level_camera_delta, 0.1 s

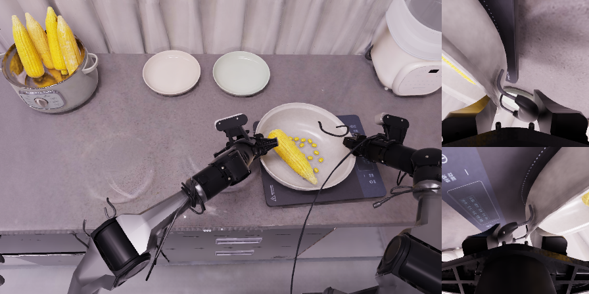R 387 735 420, -27 71 65, -94 -35 -2, 48. L 97 728 412, 27 71 65, -91 40 -6, 46. Camera 847, 2 88 48, 100 -2 0

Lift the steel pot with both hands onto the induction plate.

R494495505504498507457 L503471508514504500455
